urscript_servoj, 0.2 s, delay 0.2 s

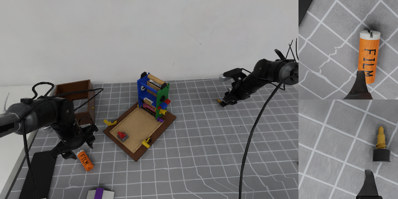R joints -2 122 -83 13 40 -35, 466 -285 58, 27 13 -95, 42 -91 0, 42. L joints -8 93 -46 3 50 -53, 249 276 79, -1 1 -100, 65 -76 -2, 48. Camera 11 38 597, 66 2 -75, 0 -100 -3
servoj([-0.0328, 2.1207, -1.4569, 0.2273, 0.7013, -0.6164]) # right
rq_move(147) # right
servoj([-0.1472, 1.6282, -0.8014, 0.0528, 0.8756, -0.9321]) # left
rq_move(133) # left

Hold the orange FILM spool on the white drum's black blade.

rq_move(149) # right
servoj([-0.1267, 1.6609, -0.7603, 0.0830, 0.8247, -0.9340]) # left
rq_move(131) # left
